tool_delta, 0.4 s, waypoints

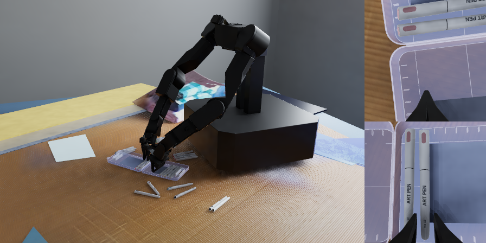R -198 860 1762, -23 85 -48, -90 0 43, 19. L -150 866 1635, -39 90 18, 53 6 85, 0. Camera 881, 0 34 94, 100 0 0

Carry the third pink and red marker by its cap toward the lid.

R500502500499500500499 L493504502499497499500
